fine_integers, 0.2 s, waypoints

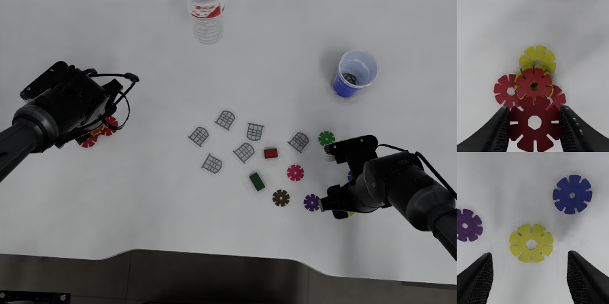R 239 -233 45, -1 0 -100, 31 -95 -1, 55. L 350 242 74, 15 21 -97, 78 -62 -2, 37. Camera 104 -22 874, 24 2 -97, 7 -100 0
23852,-23279,4477,-30984,-4850,84,5496,34985,24181,7418,-26982,-12947,-3401,3743

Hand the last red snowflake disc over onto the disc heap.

23849,-23381,2171,-31009,-4706,101,5532,35443,25256,5132,-26966,-12948,-3326,3224
